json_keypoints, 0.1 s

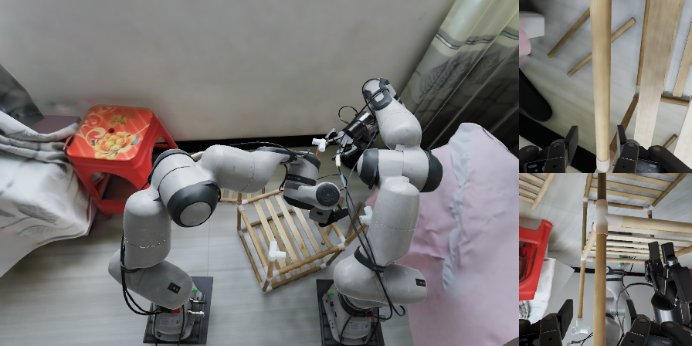R 525 -266 433, -58 74 -35, -79 -61 3, 60. L 360 -241 330, 41 -18 -89, -36 87 -34, 46. Camera -170 26 1345, 54 0 -84, 2 -100 2
{"right": {"points": [594.6, -354.9, 474.8, 557.1, -241.9, 432.1, 493.6, -290.4, 434.4]}, "left": {"points": [310.3, -219.1, 437.4, 347.9, -212.1, 318.9, 372.0, -269.2, 341.6]}}

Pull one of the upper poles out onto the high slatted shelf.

{"right": {"points": [584.0, -340.6, 468.5, 546.6, -227.6, 425.7, 483.1, -276.0, 427.9]}, "left": {"points": [317.3, -220.8, 422.7, 354.7, -213.9, 304.1, 378.9, -271.2, 326.9]}}
